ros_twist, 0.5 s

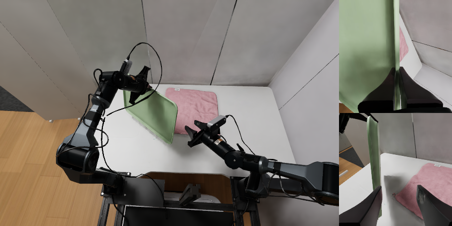R 213 -37 264, 70 65 -28, 61 -76 -22, 50. L 360 158 330, 48 -42 -77, 66 -41 63, 6. Camera -124 48 953, 50 2 -87, 4 -100 0

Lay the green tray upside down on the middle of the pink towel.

right_twist: {linear: {x: -0.019, y: 0.046, z: -0.001}, angular: {x: -0.01, y: -0.03, z: 0.01}}
right_gripper: {position: 0.050}
left_twist: {linear: {x: -0.001, y: 0.023, z: 0.016}, angular: {x: -0.04, y: 0.01, z: 0.13}}
left_gripper: {position: 0.000}
